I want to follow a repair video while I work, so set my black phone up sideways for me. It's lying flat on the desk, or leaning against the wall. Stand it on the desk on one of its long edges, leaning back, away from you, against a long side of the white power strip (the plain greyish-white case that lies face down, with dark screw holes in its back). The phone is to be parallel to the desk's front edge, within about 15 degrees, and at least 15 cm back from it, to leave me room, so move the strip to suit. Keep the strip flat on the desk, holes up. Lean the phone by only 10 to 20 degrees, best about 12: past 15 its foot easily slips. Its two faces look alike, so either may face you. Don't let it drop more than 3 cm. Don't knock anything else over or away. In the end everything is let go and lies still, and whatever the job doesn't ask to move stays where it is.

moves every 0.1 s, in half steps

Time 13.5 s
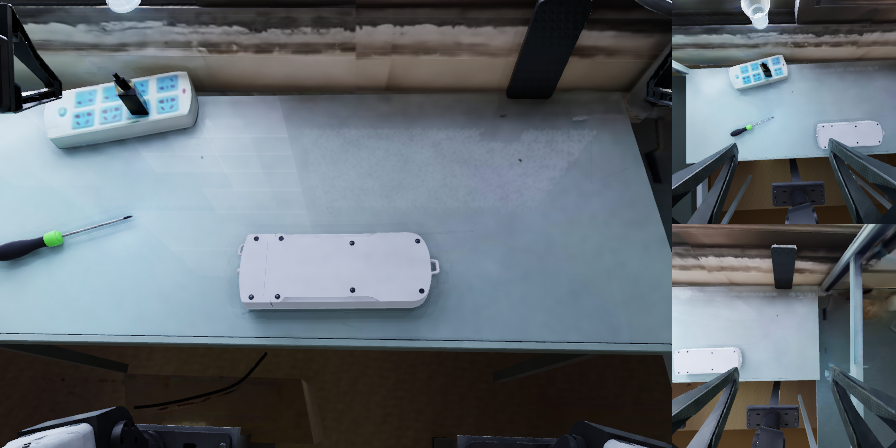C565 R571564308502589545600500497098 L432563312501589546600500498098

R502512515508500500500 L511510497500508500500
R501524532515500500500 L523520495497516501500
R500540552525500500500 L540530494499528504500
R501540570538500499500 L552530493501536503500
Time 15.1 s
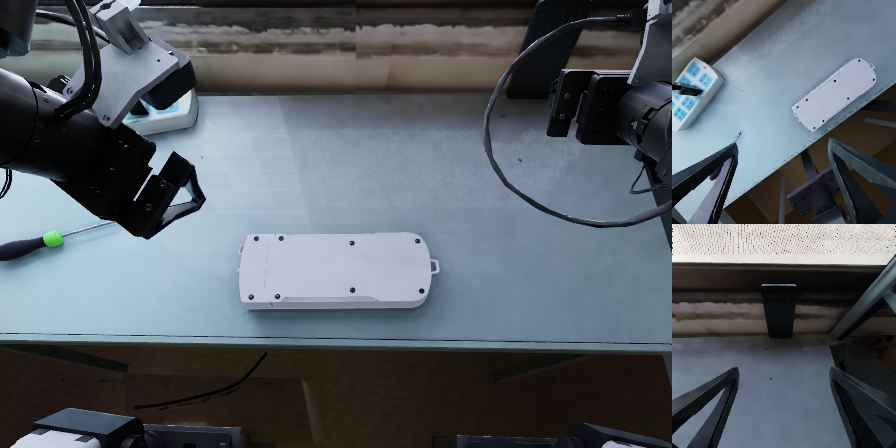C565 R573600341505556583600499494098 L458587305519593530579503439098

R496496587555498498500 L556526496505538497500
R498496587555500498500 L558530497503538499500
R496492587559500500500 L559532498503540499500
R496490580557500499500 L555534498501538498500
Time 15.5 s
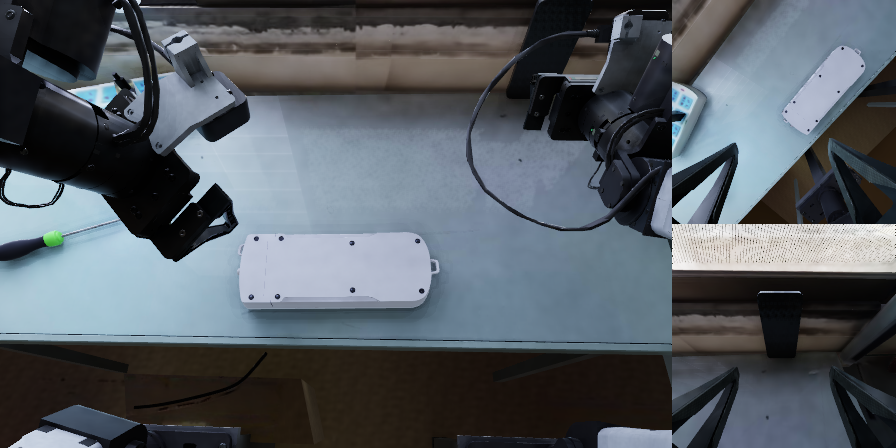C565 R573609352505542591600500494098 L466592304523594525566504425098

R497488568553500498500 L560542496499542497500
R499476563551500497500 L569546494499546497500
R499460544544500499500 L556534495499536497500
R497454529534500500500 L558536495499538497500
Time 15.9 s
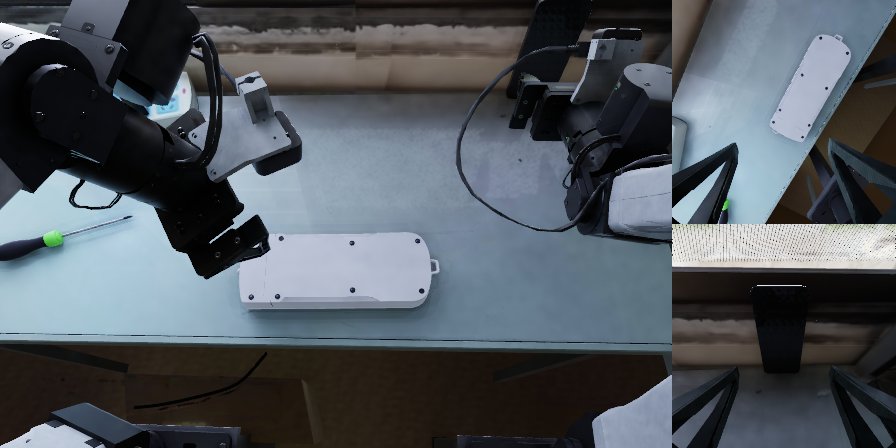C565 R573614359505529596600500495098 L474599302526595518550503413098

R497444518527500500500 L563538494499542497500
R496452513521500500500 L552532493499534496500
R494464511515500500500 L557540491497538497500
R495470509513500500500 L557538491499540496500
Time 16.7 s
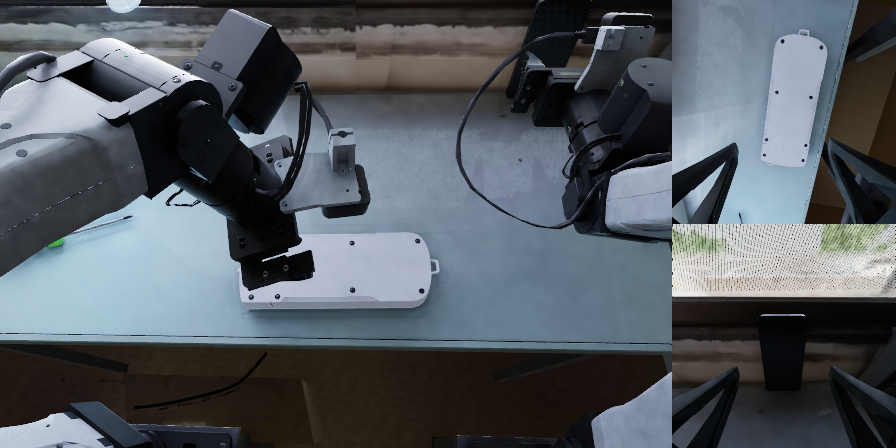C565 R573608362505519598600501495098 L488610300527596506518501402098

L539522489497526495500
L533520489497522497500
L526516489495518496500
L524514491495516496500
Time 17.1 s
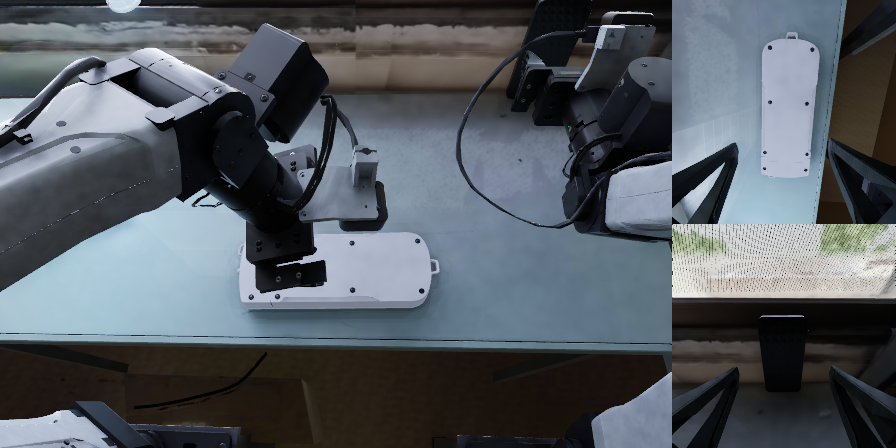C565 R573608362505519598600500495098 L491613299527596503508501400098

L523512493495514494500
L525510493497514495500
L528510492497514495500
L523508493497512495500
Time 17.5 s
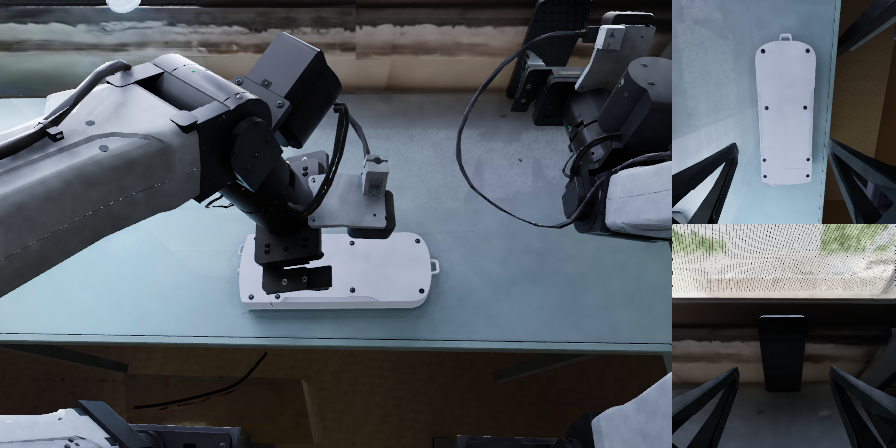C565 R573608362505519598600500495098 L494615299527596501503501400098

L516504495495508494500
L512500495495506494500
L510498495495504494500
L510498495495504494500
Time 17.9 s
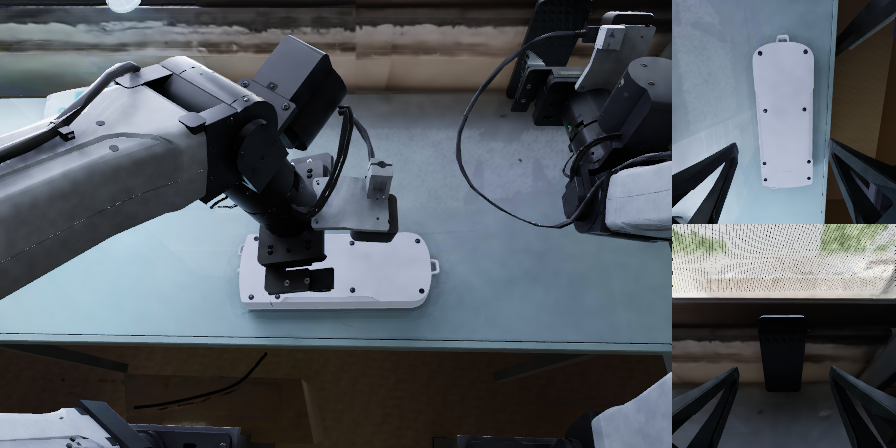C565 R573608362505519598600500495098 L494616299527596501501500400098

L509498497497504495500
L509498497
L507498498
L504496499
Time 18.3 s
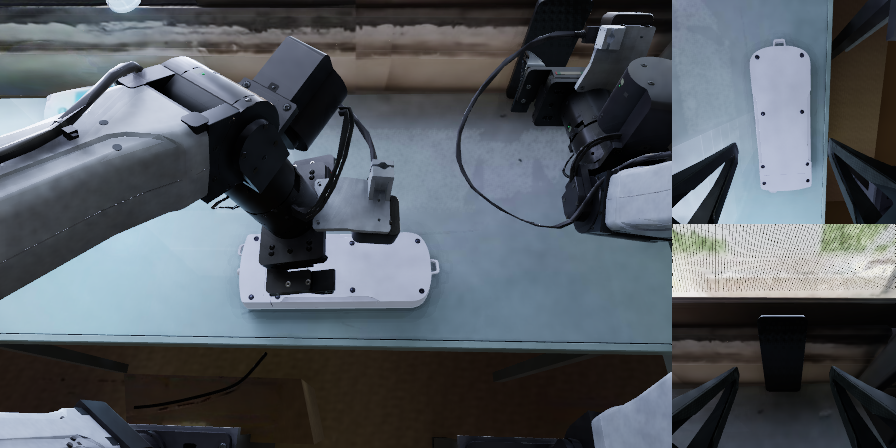C565 R573608362505519598600501495098 L495616298529596499500499400098

L504496501
L501498503
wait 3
R500498515 L502512501
R500500527 L503526499
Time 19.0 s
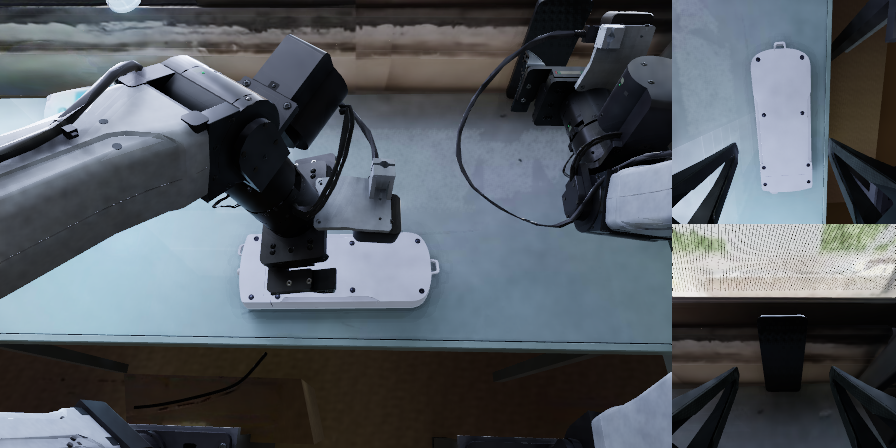C565 R573607362505518598600500495098 L496616299530595499499500400098

R499502550502500501500 L503550497
R498516560 L501568490
R496530545 L499558489
R499534537493502502500 L499550496
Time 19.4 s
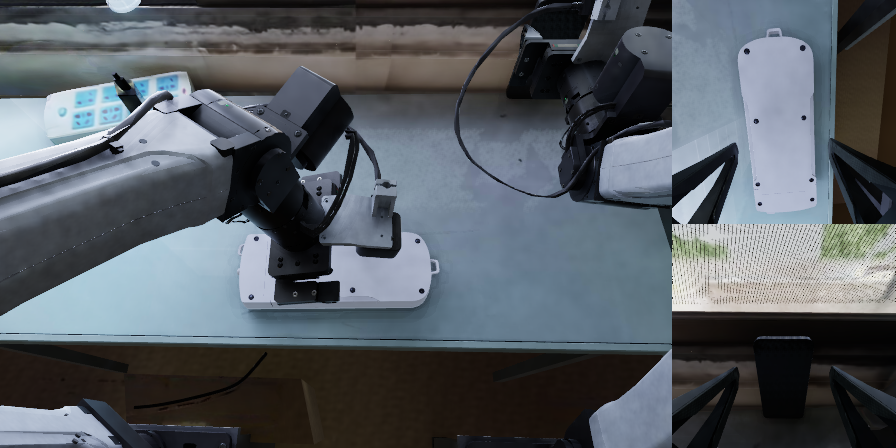C565 R573605371505516599600500495098 L496624298529596498498499400098

R500530534493502502500 L501542503
R499528529 L498538499
R500528521495500503500 L497538497
R498530514495500503500 L497534497
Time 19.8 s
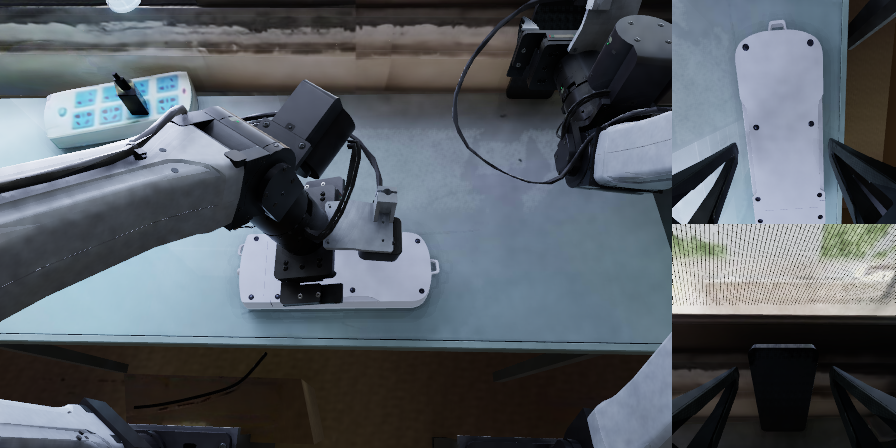C565 R573606375505516599600500495098 L497628299530595499498500400098

R498528512495500503500 L495534494
R498526512495500503500 L494532492
R497524510 L494530492
R498524508 L494534494
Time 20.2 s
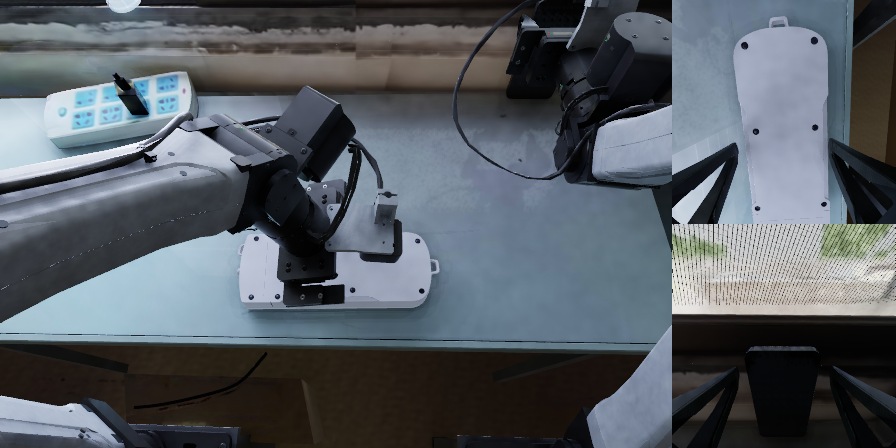C565 R573606377505516599600500495098 L498630299531595500498500400098

R498526506495500503500 L494540494497496503500
R498526506495500503500 L492542493496496505500
R496524505495500503500 L490544493496496507500
R497520503 L487544494498496508500
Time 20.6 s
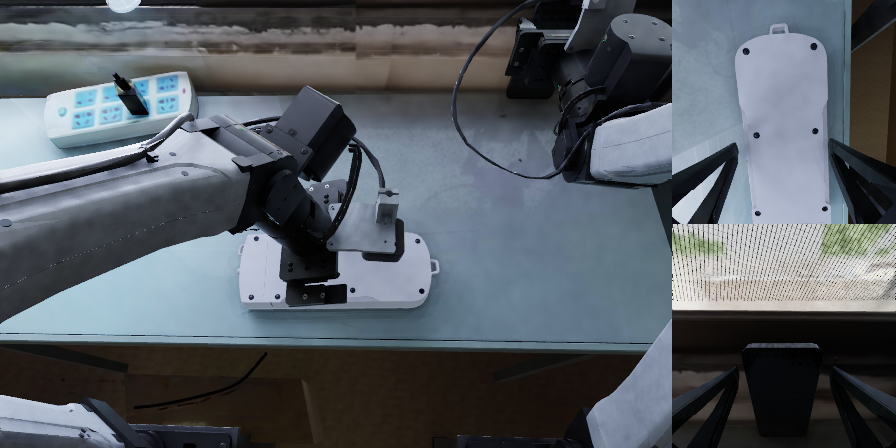C565 R573608377505517598600500495098 L499630299533594499498500400098

R497514501 L485544493497496510500
R497512501497500503494 L483544493497496510494
R499512502497500501494 L483544495497496510494
R499508502497500501488 L483542495499496510488
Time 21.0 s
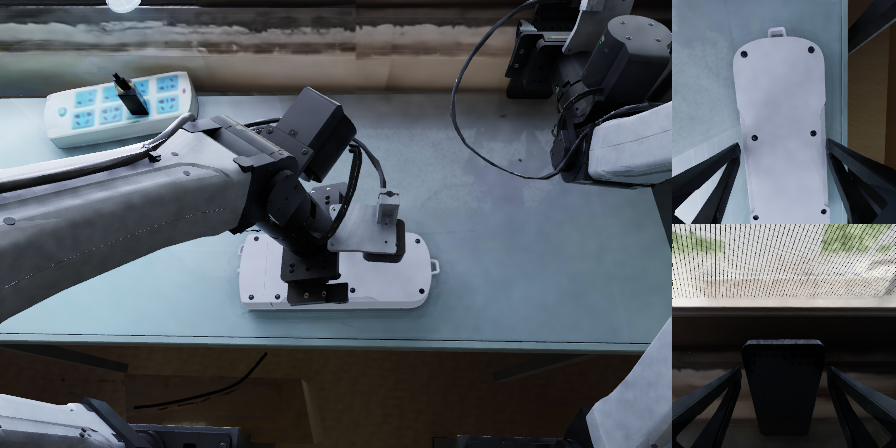C565 R573609377505518598600501495091 L499630298534594498498498400091

R500504500500500500488 L482542497501496511488
R500502500500500500488 L482542498501496511488
R500500500500500500488 L478542495500496513488
R500498500500500500488 L475542494500498515488
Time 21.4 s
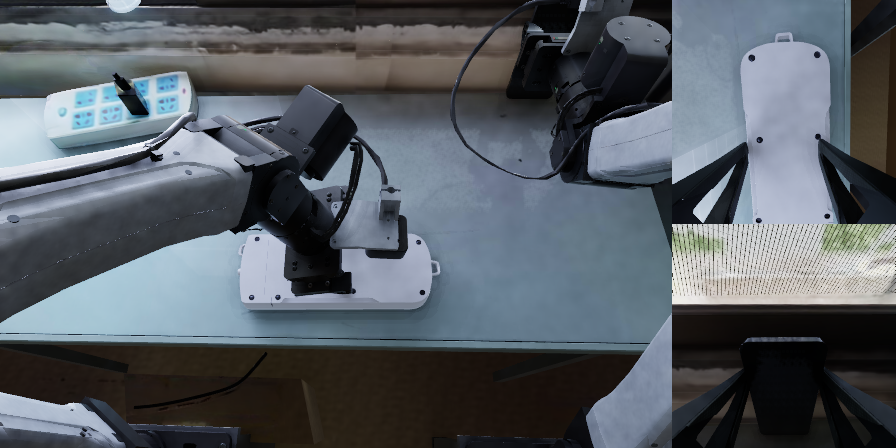C565 R573610377505518598600501495073 L500630299536593499499499400075

R500498500500500500488 L471542491499498516488
R500498500500500500488 L471542487497500516488
R500498500500500500494 L469542484497500516488
R500498500500500500494 L469542484497498518488
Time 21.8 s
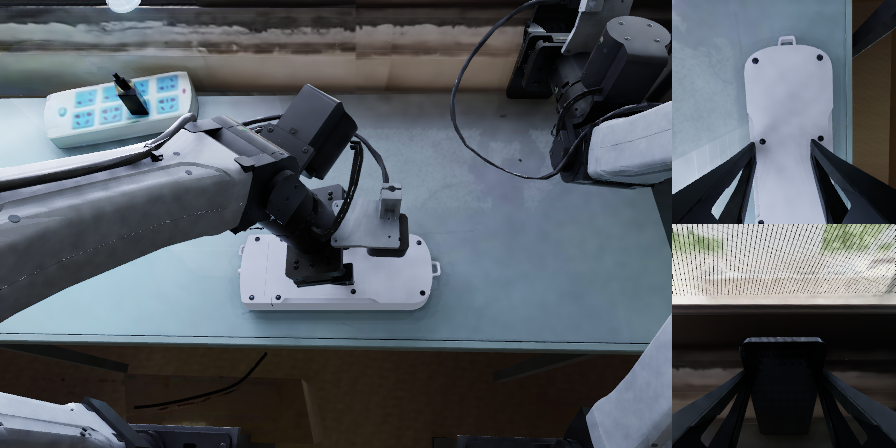C565 R573610377505518598600501495071 L501629300537593500499500400057

R500498500500500500494 L469542486497498518488
R500498500500500500504 L467542485497498518488
L467542485497498518488
L466542487497498518488
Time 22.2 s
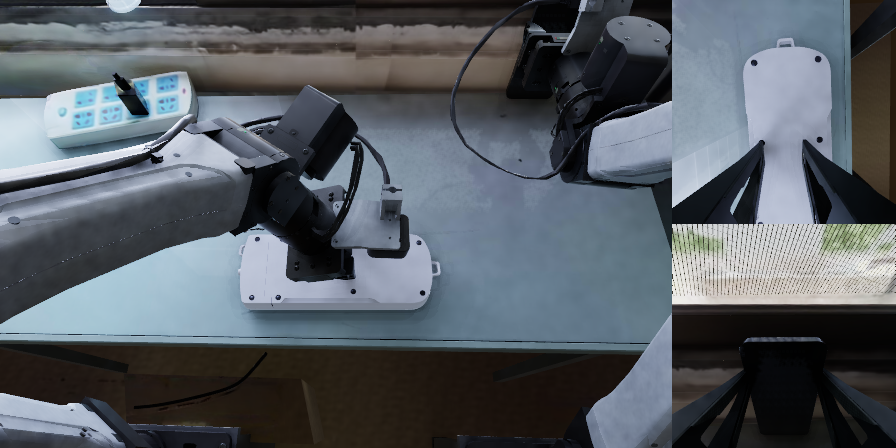C565 R573610377505518598600501495071 L501629299538593500498500400040

L466542487497496518488
L466542487496496520488
L466542489496496520488
L464542489496496520488
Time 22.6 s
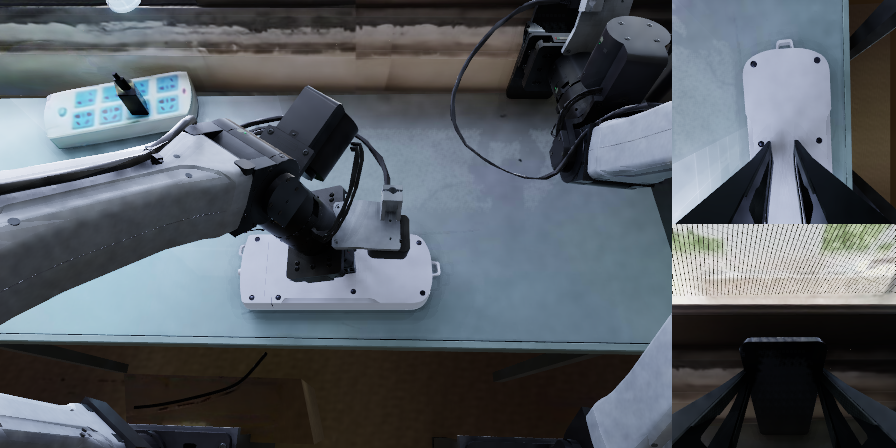C565 R573610377505518598600501495071 L501629299538593500498500400023

L464542489496496520488
L462540488497496522489
L462540486495496522491
L462540486495496522493
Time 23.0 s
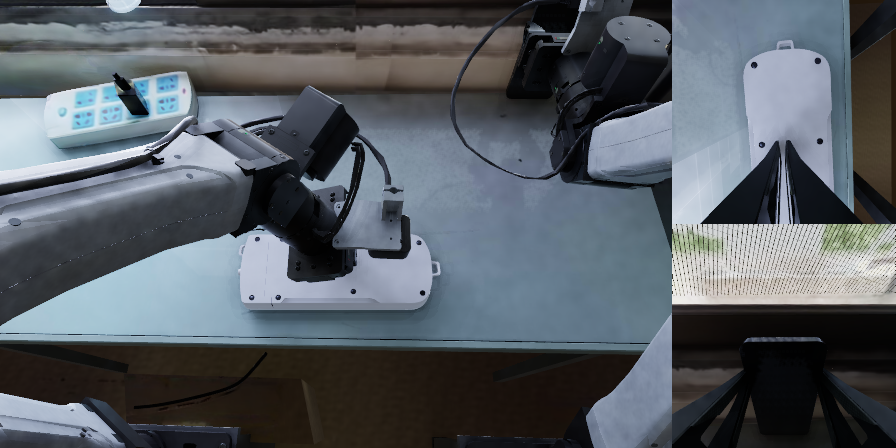C565 R573610377505518598600501495071 L502629300538593500498501400006

L462540486496496520495
L462540486494496519500
L462540482492496518500
L462540482492496518500
L462540480492496520500
L462540480492496518500
L462540482492496518500
L462540482492496518500
L462540480492496520500
L462540480492496520500
L462540482492496518500
L462540482492496518500
L462540482492496518500
L464540480492496518500
L464540480492496518500
L462540480492496518500
L462540482492496518500
L462540482492496518500
L500500500500500500500
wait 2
L497502501
L497488501
L497474501
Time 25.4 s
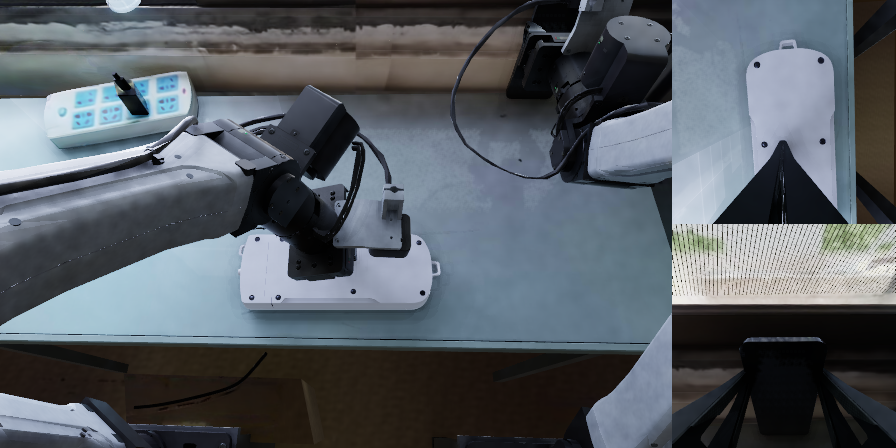C565 R573610377505519598600501495071 L501629300538593501498502400000

L489466496498498506540
L481460494499498510540
L473458487498498514540
L466458483497498516540
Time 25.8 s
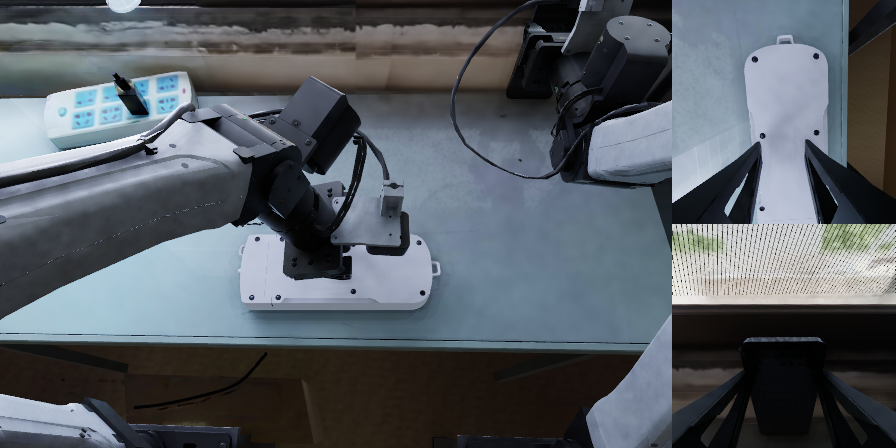C565 R573610377505519598600501495071 L499627299532595499499499400057

L473470485498498512540
L482484490500498506531
L489494494501498503516
L492498498504498501506
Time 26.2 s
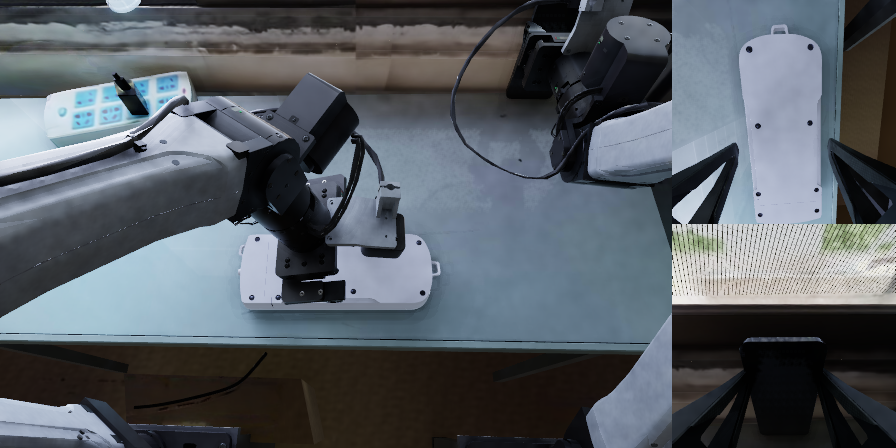C565 R573610377505519598600501495071 L497626298529596498499498400097

L493504496
L494508498
L498506499
hold
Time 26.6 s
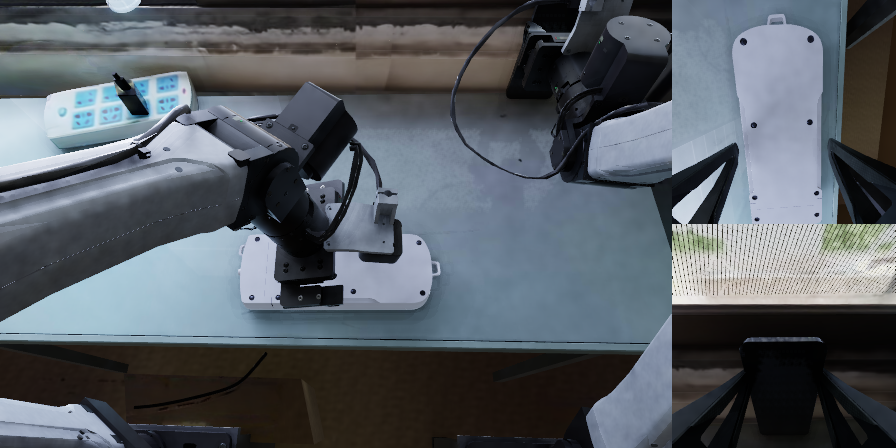C565 R573610377505519598600501495071 L497628298528596498499498400097

hold
hold
hold
L498496499
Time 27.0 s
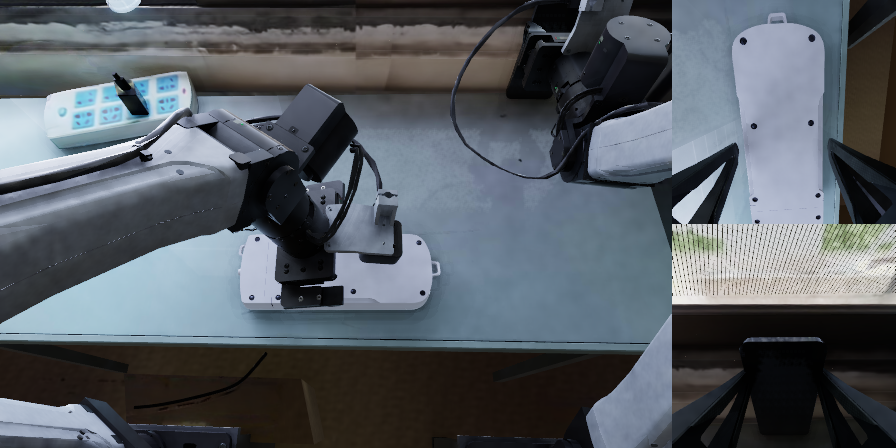C565 R573610377505519598600501495071 L497628298528596498499499400097

L498494499
L499494502
L499494502
L501494503
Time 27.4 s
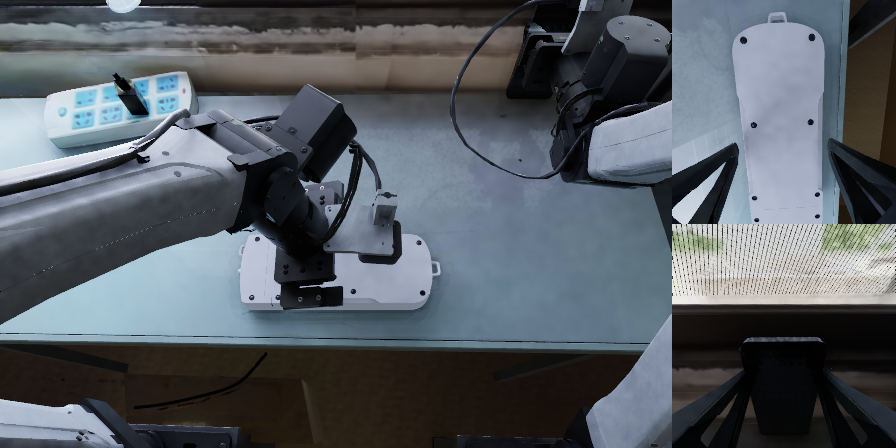C565 R573610377505519598600501495071 L496628298528596499499499400097

L500496500
hold
hold
hold
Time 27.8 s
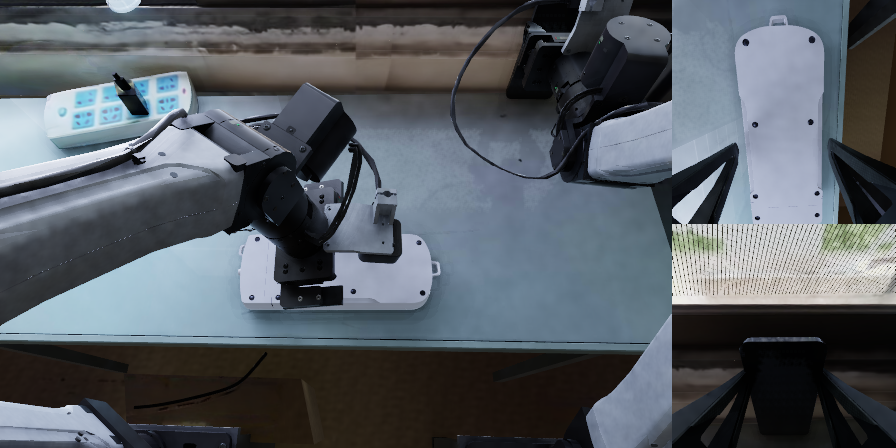C565 R573610377505519598600501495071 L496628298529596500500500400097

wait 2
L500506500
L500512500
L500522500
L502526501
L501524503
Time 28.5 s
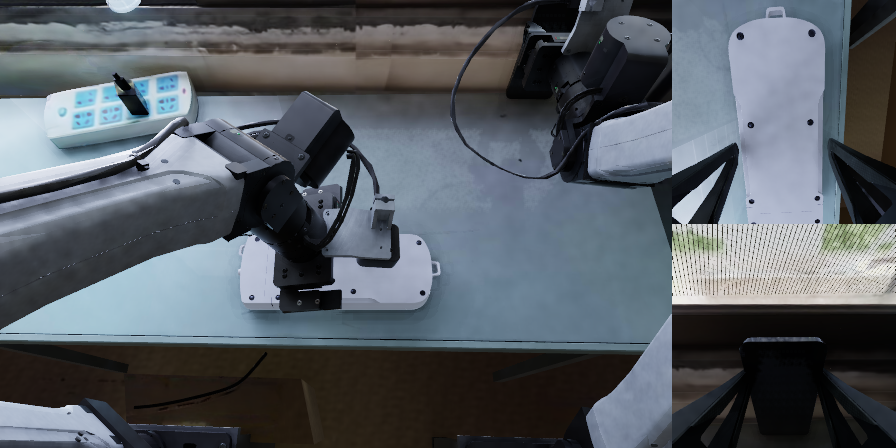C565 R573610377505519598600501495071 L496630297529596500500500400097

L503524503
L503528503
L502532501
L500528500
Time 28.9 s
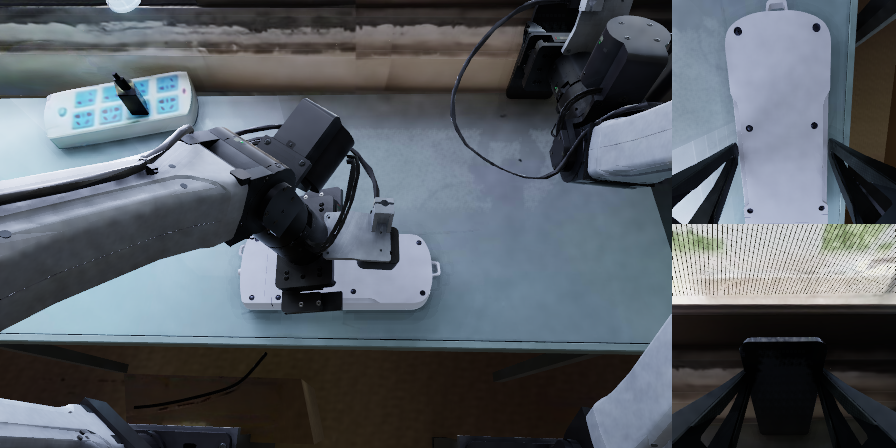C565 R573610377505519598600501495071 L496632297529596500500501400097

L502526501
L502524501
L502522501
L501518498
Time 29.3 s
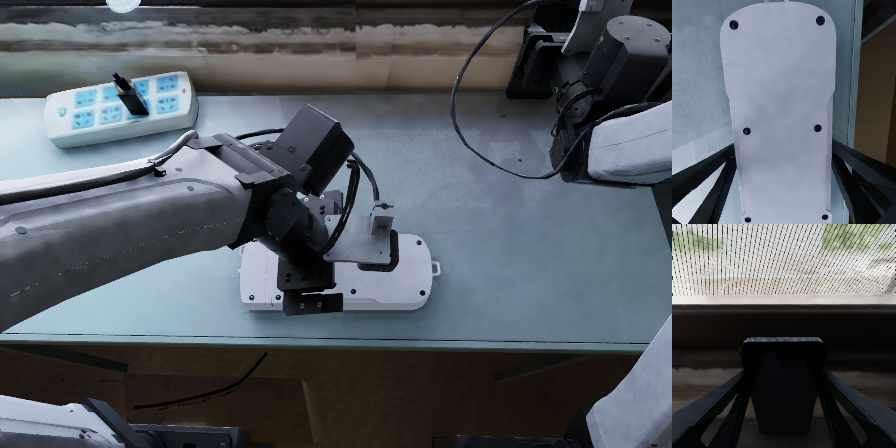C565 R573610377505519598600501495071 L496633298530596501500501400097

L500514500
L501514498
L501514498
L500514500
L500512500
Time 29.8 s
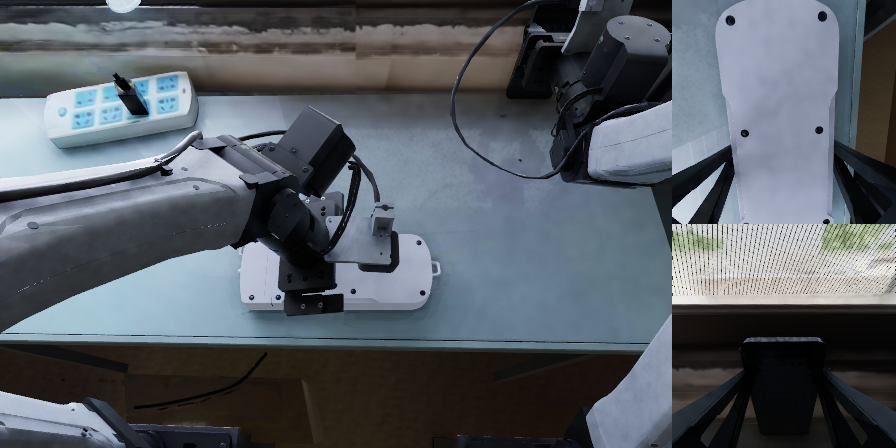C565 R573610377505519598600501495071 L496635297529596500500500400098

L500506500
hold
hold
hold
L500500500498502499494
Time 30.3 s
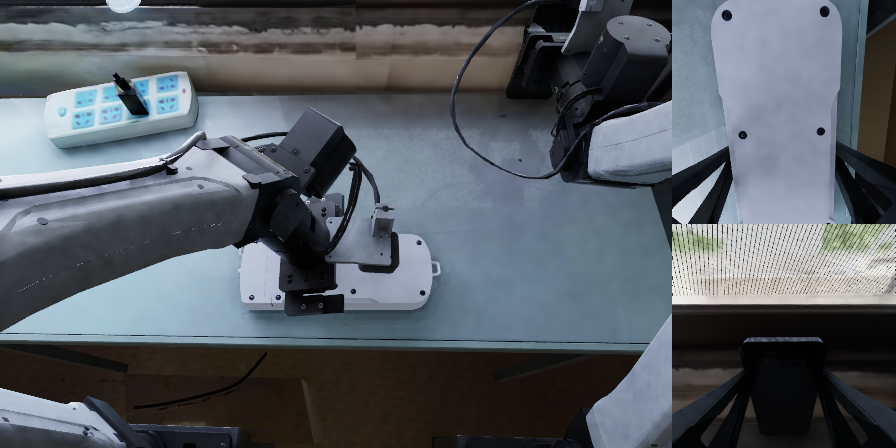C565 R573610377505519598600501495071 L496635297529596499500500400097

L500500500497502501494
L500500500500500500488
L500500500500500500494
L500500500500500500494
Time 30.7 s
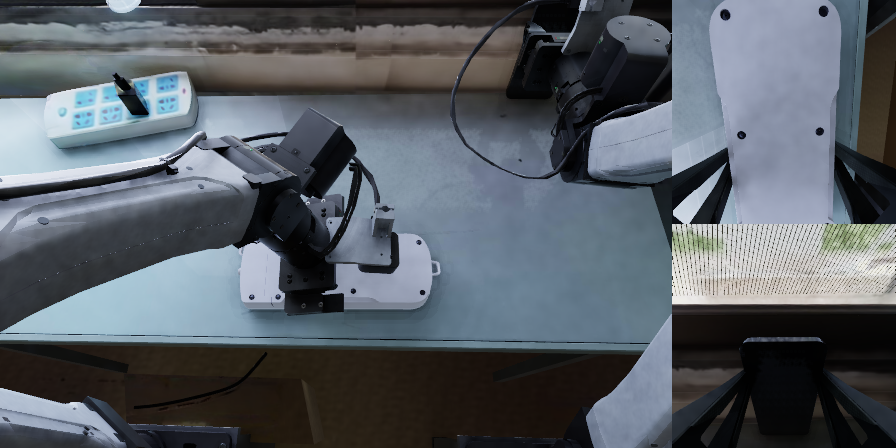C565 R573610377505519598600501495071 L496635297529596499500499400095

L500500500500500500494
L500500500500500500504
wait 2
R501496498 L500492500
R499494496 L500484500
R500484492 L500474513
R500474487 L499462525
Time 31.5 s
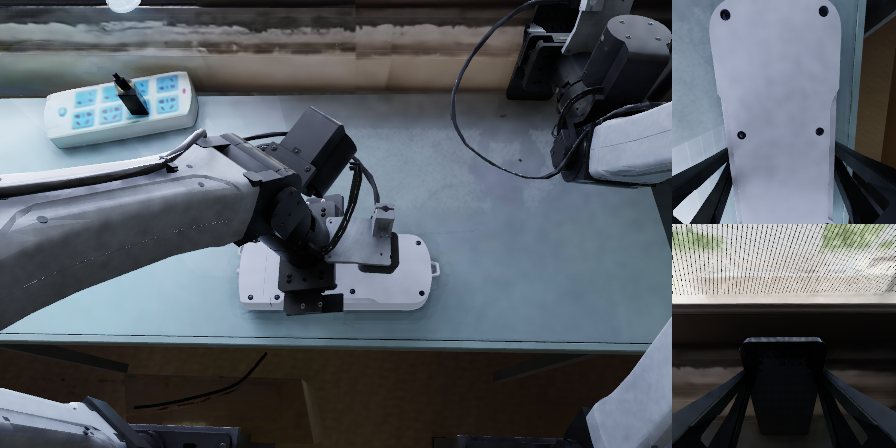C565 R573610377505520598600501495071 L496635297528596498499498400095

R497458482501500504500 L502462555501502498500
R496444480503500509500 L501468582
R498444487508500509500 L501476570503504497500
R496438486510500514500 L501482565501506496500
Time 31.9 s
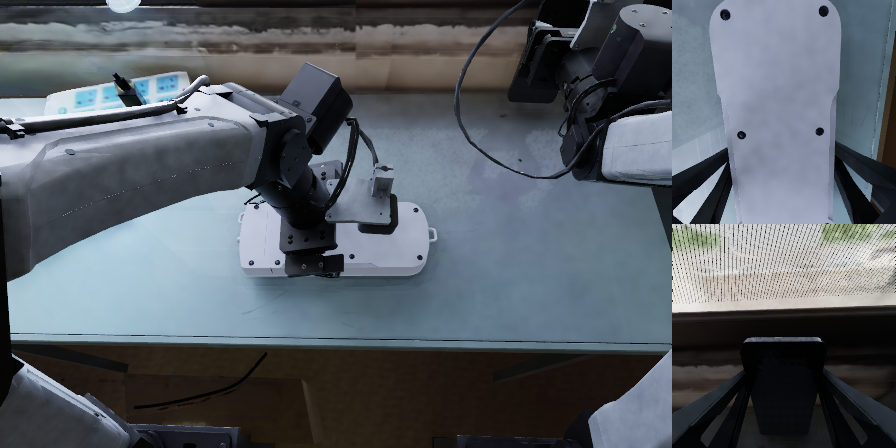C565 R573605373505523597600505494071 L496633308526596498500498400095

R493440483508500521500 L502482566501508496500
R491448482504500520500 L503482564502506494500
R489440482507498525500 L504480575502506492500
R486436479507498530500 L502478574502506492500
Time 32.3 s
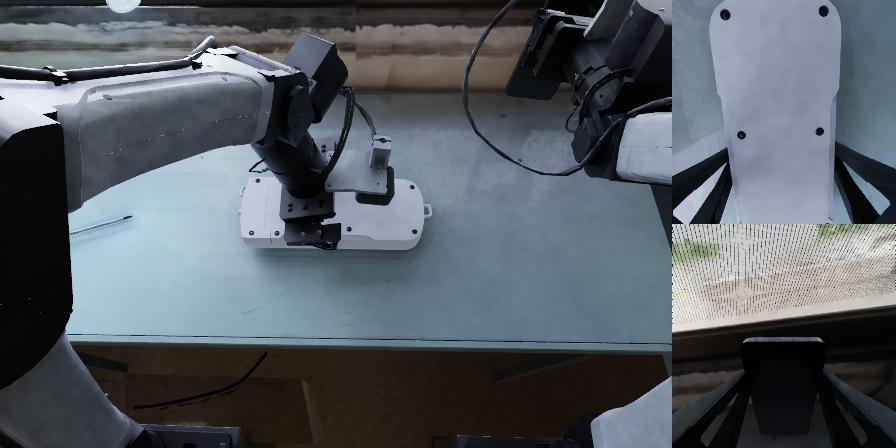C565 R572600370504524597599515492071 L495633319525597498498498400095

R485448481506498529500 L507478565502506492500
R483454474504498533500 L506482569500506492500
R481460467503498537500 L505482571499506491500
R483470474504498528500 L505482552499506491500
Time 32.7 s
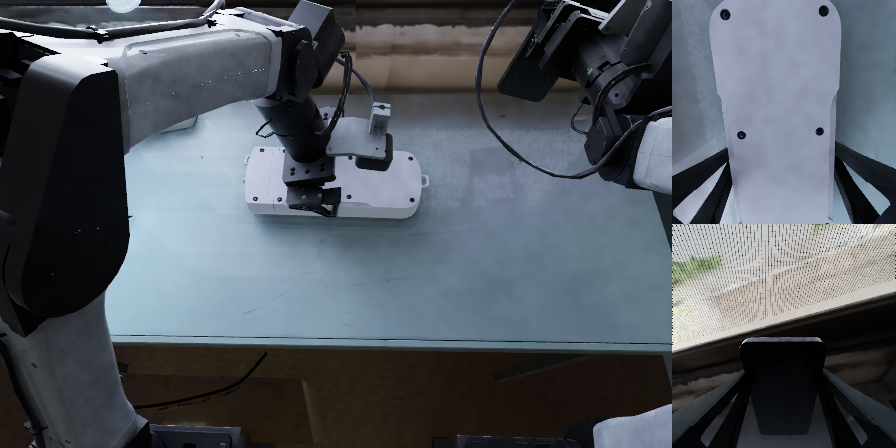C565 R570595365501526597595530491071 L495634332525597498497499400095

R480478469505498531500 L503492537500504492500
R478484464506498535500 L505498518498504493500
R474492450504496541500 L508506513498504493500
R471488447505496544500 L508514509500502494500
